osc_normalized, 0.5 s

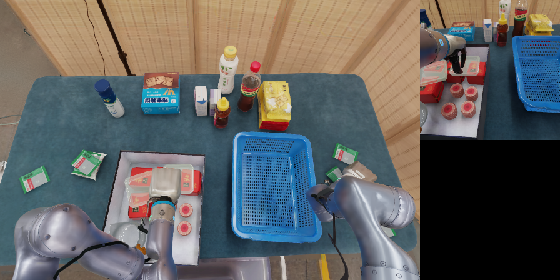R 367 -522 10, 22 14 -97, 52 -86 0, 47, tips -20 86 120, -36 127 135, -34 80 85, -48 80 71, -62 79 58. L 378 47 92, -2 -11 -99, 99 -14 0, 19, tips -8 93 112, 8 115 139, 19 78 94, 34 77 79, 51 79 68. Camera 199 -22 831, 41 -7 -91, -12 -99 2

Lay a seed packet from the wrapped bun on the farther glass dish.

[0.000, 0.001, -0.001, 0.006, 0.002, 0.002, 0.92, 0.019, 0.027, -0.046, 0.011, -0.114, -0.032, 0.000, 0.000, 0.000, 0.000, 0.000, 0.000, 0.000, 0.000, 0.000, 0.169, 0.354, 0.179, 0.092, -0.025, -0.162, 0.53, 0.000, 0.000, 0.000, 0.000, 0.000, 0.000, 0.000, 0.000, 0.000, 0.000, 0.000, 0.000, 0.000, 0.000, 0.000]
